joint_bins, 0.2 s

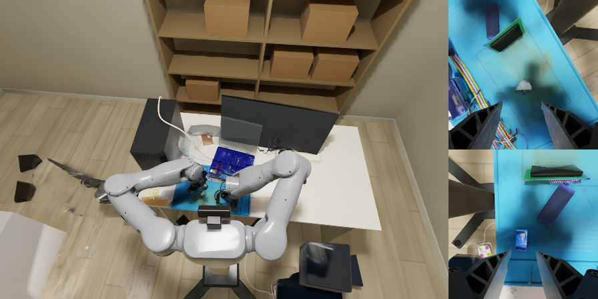R joints 31 -69 -54 -126 98 41 -3, 257 -82 67, 0 0 -100, 100 -8 0, 27. L joints 2 -39 10 -118 -3 28 -71, 331 107 112, 4 -11 -99, -79 60 -10, 44. Camera -170 -42 1329, 52 1 -85, 1 -100 -1

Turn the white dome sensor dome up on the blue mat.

128 128 128 128 128 128 128 88 127 128 129 128 128 128 128 137
